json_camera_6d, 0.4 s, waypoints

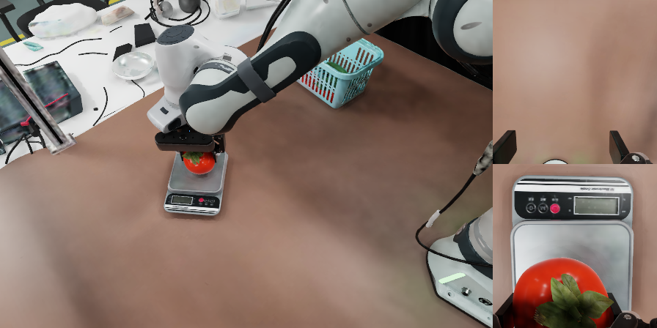R -123 -15 829, 1 61 79, -100 -5 5, 80. L -645 244 161, 9 62 78, 61 -66 45, 88. Camera 739, -1 -59 -81
{"right": {"position": [-0.123, -0.015, 0.829], "rotation": [-0.077, 0.793, -0.604, -0.997, -0.055, 0.054], "gripper": 0.080}, "left": {"position": [-0.645, 0.244, 0.161], "rotation": [-0.791, -0.432, 0.433, 0.605, -0.657, 0.450], "gripper": 0.088}}

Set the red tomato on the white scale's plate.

{"right": {"position": [-0.124, -0.019, 0.832], "rotation": [-0.087, 0.808, -0.582, -0.996, -0.064, 0.059], "gripper": 0.039}, "left": {"position": [-0.645, 0.244, 0.161], "rotation": [-0.791, -0.432, 0.433, 0.605, -0.657, 0.450], "gripper": 0.088}}
